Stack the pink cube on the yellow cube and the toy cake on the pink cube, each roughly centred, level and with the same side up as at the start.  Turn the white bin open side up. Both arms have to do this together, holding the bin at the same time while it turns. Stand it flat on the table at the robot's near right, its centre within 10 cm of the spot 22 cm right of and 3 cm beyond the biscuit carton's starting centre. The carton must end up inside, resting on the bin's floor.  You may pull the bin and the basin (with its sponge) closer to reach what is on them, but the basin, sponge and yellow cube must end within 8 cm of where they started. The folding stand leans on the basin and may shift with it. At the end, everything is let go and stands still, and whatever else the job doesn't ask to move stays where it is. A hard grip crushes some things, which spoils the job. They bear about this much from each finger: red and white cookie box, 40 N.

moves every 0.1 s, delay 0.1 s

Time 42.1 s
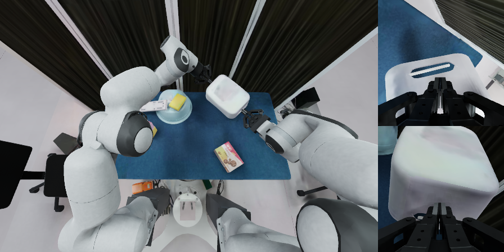C569 R574676337459541582561446558001e565558224 L530672383569572494562445556002e446597279

R492494504502499502499 L507503490
R492494504502499502499 L507503490
R492494504502499502499 L507503490
R492494504502499502499 L507503490
R492494504502499502499 L507503490
R492494504502499502499 L507503490
R492494504502499502499 L507503490
R492491504504499501499 L510500487498502497499
R492488504506498500499 L513497484498503494499
R496482500510497498499 L518492478498507488499
R498477496514496496499 L521488473497509482499
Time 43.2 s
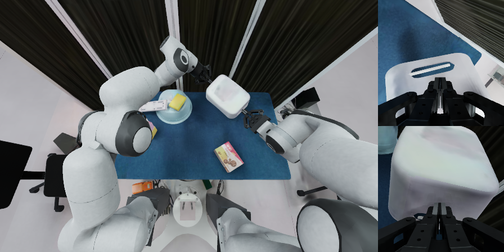C569 R575675337459540582560444557001e565558223 L531671383571570494561443555002e445597279

R501474491516494495499 L525487468497512478499
R502473488518493494499 L527487466497514476499
R503474486519492493499 L529491465498516475499
R503476484519490492499 L531494466499517475499
R503480483519489491499 L533499466501517475499
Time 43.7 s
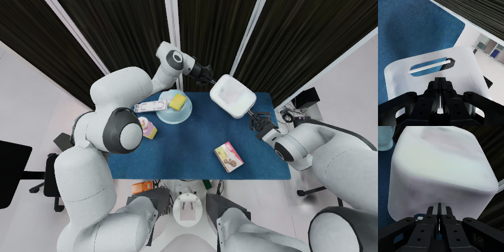C569 R581669332459529586551429548001e567557219 L535664376585550484551428547002e439597280

R503482482519489490499 L534501466502517474499
R503486482520488490499 L535504466504517474499
R503489482520487489499 L535506466505517475499
R505493482520486489499 L536507466507516475499
R506498483520486488499 L537508465509516476499
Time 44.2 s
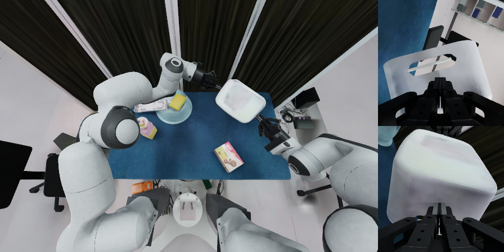C569 R590664321453514587532411532001e572557218 L543663364592524468534411531002e436606284

R507501483519485487499 L537508464511515476499
R509503484519484486499 L537508463512514477499
R510504486518484485499 L537508463513513478499
R511505486518483484499 L537509462513513479499
R511506486518483483499 L537510462514512480499
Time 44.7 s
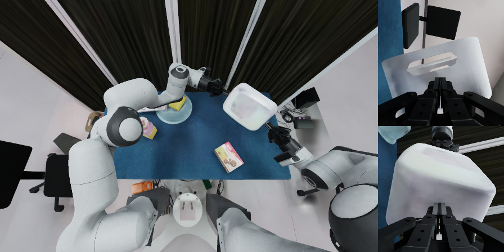C569 R597663312444504583513402513001e578560223 L552662355590508458514402512002e437613286

R512506485518483483499 L537511463516512481499
R512507485517483483499 L538512463517512483499
R512508484516482483499 L537513462518513484499
R512508484515482482499 L537514462519513485499
R512509484515483482499 L536514462519513485499
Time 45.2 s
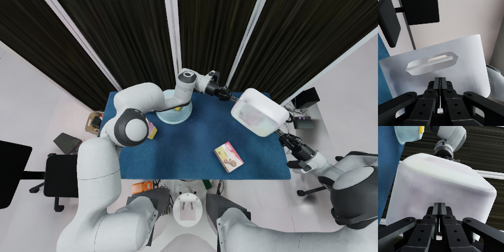C569 R607662302433500574489401490001e586565228 L560661344585498447491401490002e441619287

R511509484515483482499 L535514464520512486499
R511509484515483481499 L534514465520512487499
R509510483514483481499 L533513467521511488499
R509510484514484481499 L533513467522511488499
R509509485513484480499 L531513466522511489499
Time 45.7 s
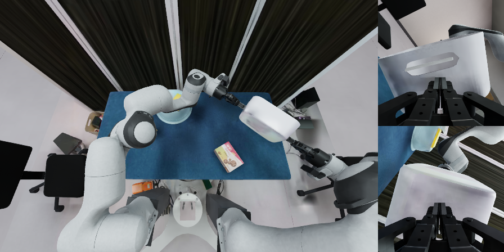C569 R616662293423505564468411468001e592569230 L569660334577499437471411466002e448622287

R509509486513485480499 L531514466523511490499
R509507486513486480499 L529514466523511490499
R509506487513486480499 L528514467524511491499
R508507488513487480499 L526515468525510492499
R508508489513488479499 L525516469526509493499
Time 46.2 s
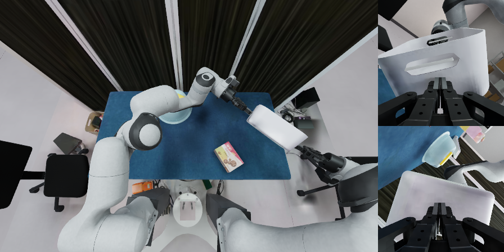C569 R624662283418518554450433446001e594570229 L576660324570508429452432445002e453620285

R507512491512489479499 L524519471527507494499
R506516492512490478499 L523524473528506495499
R504520493512492478499 L520530474528505496499
R502522494512493478499 L517535475528505496499
R500526495512494478499 L513542477529504496499
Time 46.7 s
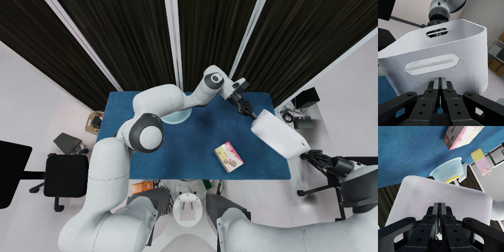C569 R630668277420532550440459431001e594569228 L581664318567523429441459431002e456615284

R496529496512495478499 L510546480529504496499
R492534498513496478499 L506552484529503497499
R488538499513496478499 L501555487529502497499
R485543501512497478499 L497559491528501497499
R484545504513499479499 L494561493528501497499
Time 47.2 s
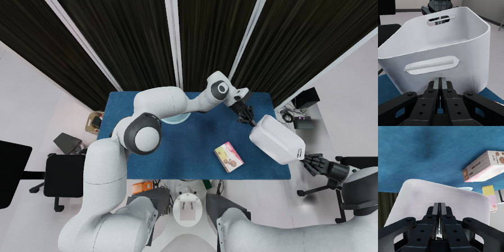C569 R634680274428546552436487424001e594569228 L584676315568539437437487424002e455610282

R484533506510500485499 L494549495521500499499
R485534505509500486499 L494548496520500499499
R487537505509500485499 L495549497521499498499
R489537505509501485499e501502503 L496548498521499499499
R489537503508501487499e503504505 L496545497519499499499
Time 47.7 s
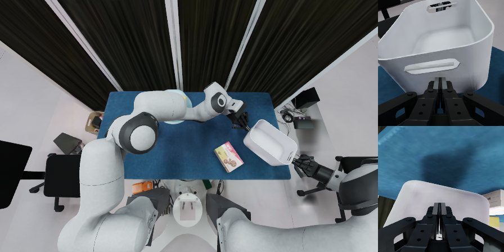C569 R633695274441555559437515424001e593569229 L582694314571550451437513423002e452609283

R489532502506501490499 L497536497515499499499
R491527501505501492499 L498529498513499499499
R493523501503501495499 L500524499508499500499
R495520501 L500522500505499500499
R498516499 L499517503503499501499
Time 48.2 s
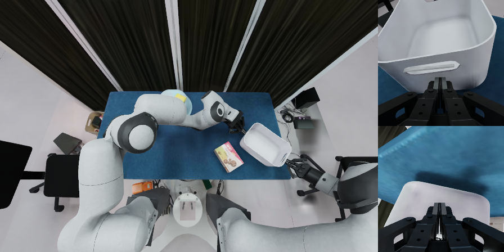C569 R631702273447557563439526425001e594570230 L581702313572555458438524425002e451609283

R500512498 L498514505
R504509495 L495512509
R508506493 L492510511
R510504492 L490510513
R512504490 L488509514
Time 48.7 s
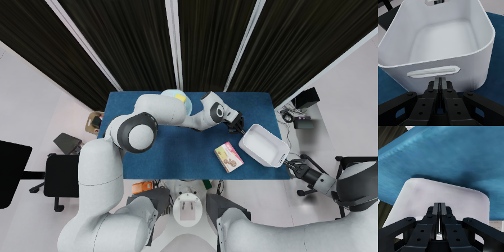C569 R631704273447557563439527425001e595571230 L580703313572555459438525425002e450609283

R513503489 L487508514
R514503488 L486507514
R514503486 L485507514
R512504487 L487507512
R509505489 L489507510
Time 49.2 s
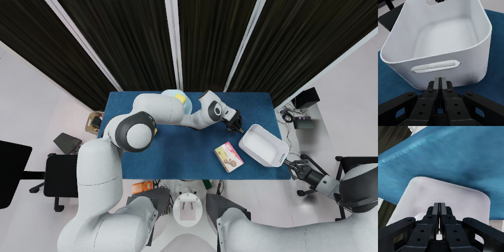C569 R634703271448556565438527427001e595571229 L578703316573555459439525425002e449609283

R507506491 L492507508
R506507491 L493507507
R506507492 L493507507
R506507492 L493508507
R506507491 L493508507
R506507491 L493508507
R506507491 L494508506
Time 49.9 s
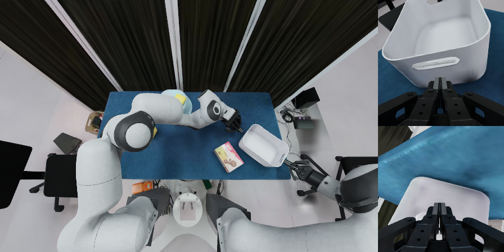C569 R634703271448556565438528427001e596571229 L577702317573555459439526425002e448609283

R506507492 L494507506
R506507492 L495507505
R506506493 L497506504
R505506493 L498506503
R505505494 L499506502
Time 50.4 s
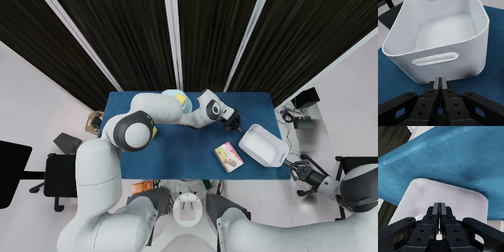C569 R635703270448556564438527426001e596571229 L576703318572556460439526426002e448609284

R504505495 L499505502
R503504496 L499505502
R503504497 L499505502
R503503497 L499505502
R503503497 L499505502
R502503497 L499505502
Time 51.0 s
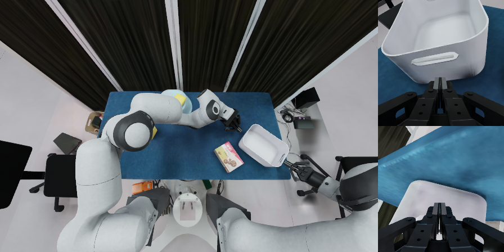C569 R635703270448556564438527426001e597571230 L575703317572556460438526426002e448609284

R502503497 L500504502
R502503497 L501503502
R502503497 L502502501
R502503497 L502501501
R502503497 L503501501
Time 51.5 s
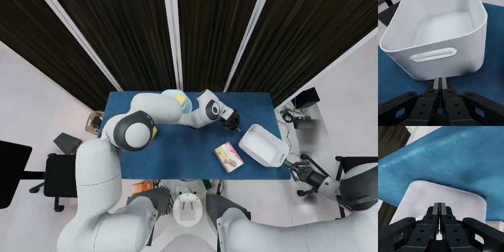C569 R635704269448557564438526426001e597572230 L575704318572557460438526426002e447609284

R502502498 L503501501
R501501499 L503501501
L503501501
L503501501
L503501501
